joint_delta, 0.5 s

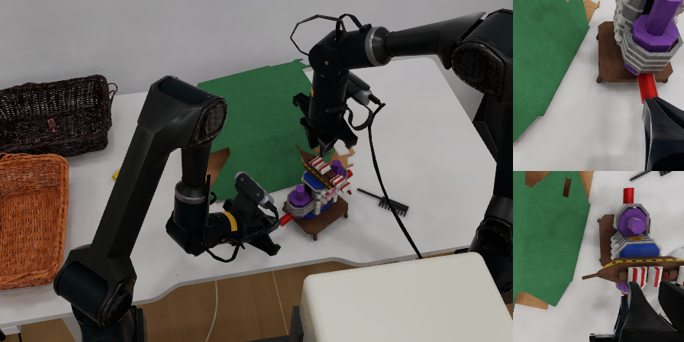R joints 39 105 -69 -3 56 100, 274 -96 209, 2 0 -100, -87 -48 -2, 20. L joints -45 137 -29 14 -69 3, 215 3 66, 38 -71 -59, -88 -48 1, 0. Camera -399 157 989, 63 -12 -77, -19 -98 0

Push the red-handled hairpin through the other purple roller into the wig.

R384487519504503376480 L503502498506510499500
